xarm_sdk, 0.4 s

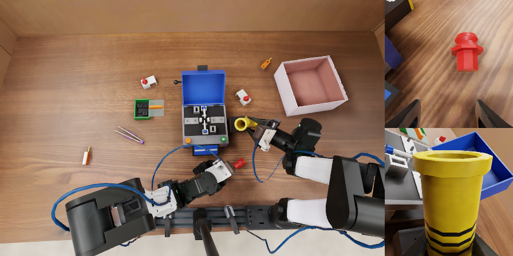R 302 -165 94, 59 77 -24, 72 -37 59, 34. L 156 -75 28, 45 -67 -59, -84 -54 -3, 48. Camera 63 31 787, 31 -1 -95, -1 -100 0
right.set_servo_cartesian([301.9, -165.0, 93.9, 112.1, -50.4, 125.0])
right.set_gripper_position(303)
left.set_servo_cartesian([155.7, -75.3, 28.2, -177.3, -54.0, -59.2])
left.set_gripper_position(425)

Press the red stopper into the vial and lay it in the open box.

right.set_servo_cartesian([301.7, -164.8, 93.9, 112.1, -50.4, 125.2])
right.set_gripper_position(193)
left.set_servo_cartesian([156.6, -95.2, 40.1, -179.1, -57.2, -58.7])
left.set_gripper_position(433)
